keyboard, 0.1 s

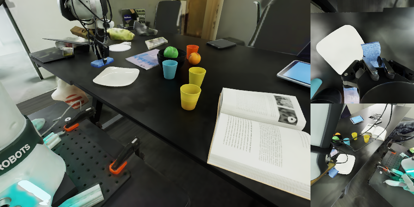R -291 327 841, -1 100 2, -75 -2 66, 47. Camera 395, 0 59 81, 100 0 0

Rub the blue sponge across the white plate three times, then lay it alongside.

> a10 f1 w10 x40
